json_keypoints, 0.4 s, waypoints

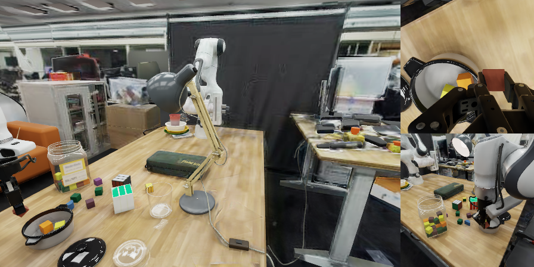R 318 241 92, 3 -11 -99, 22 97 -10, 26. Camera 144 -467 493, 84 46 -30, 48 -88 2
{"arm": {"points": [314.7, 254.4, 211.0, 313.5, 219.3, 94.0, 323.4, 263.6, 89.5]}}

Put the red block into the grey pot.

{"arm": {"points": [352.0, 193.2, 223.5, 328.8, 168.2, 108.0, 323.2, 187.3, 106.7]}}
